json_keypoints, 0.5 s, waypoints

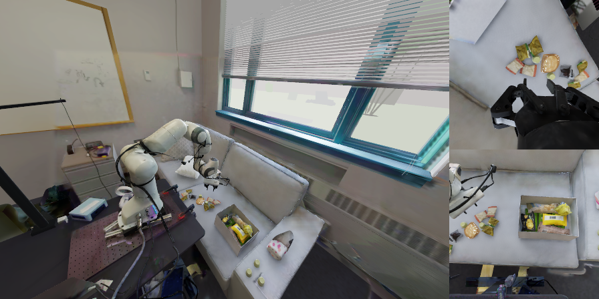R 515 88 151, -7 4 -100, -67 74 7, 54. Camera -73 -677 1075, 62 64 -45, 74 -67 6
{"arm": {"points": [523.0, 83.2, 270.7, 539.4, 60.7, 148.4, 490.2, 115.1, 153.9]}}

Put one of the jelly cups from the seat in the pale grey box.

{"arm": {"points": [474.5, 180.0, 200.9, 498.7, 160.6, 79.2, 440.6, 206.7, 83.0]}}
